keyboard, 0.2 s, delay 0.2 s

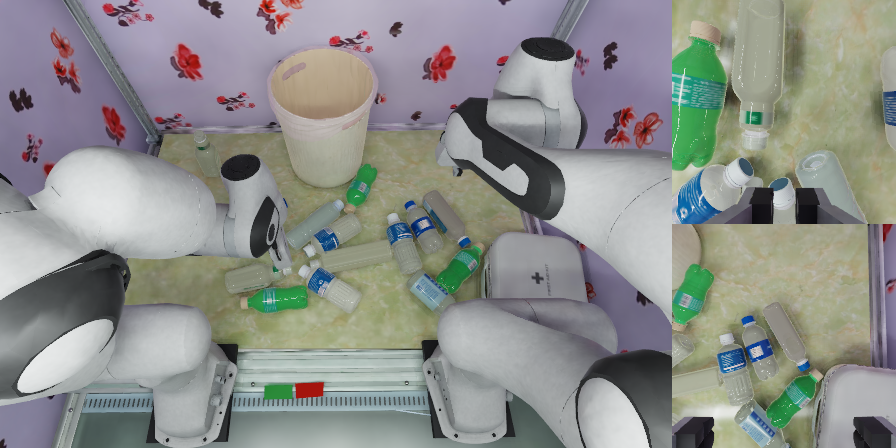R 283 619 464, 0 100 2, 100 0 -1, 78. L -147 797 406, 9 100 2, -29 1 96, 12. Camera 938, -1 87 48, 100 2 0

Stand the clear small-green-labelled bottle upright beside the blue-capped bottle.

L> a4 f10 s10 k2 e1 j1 z37
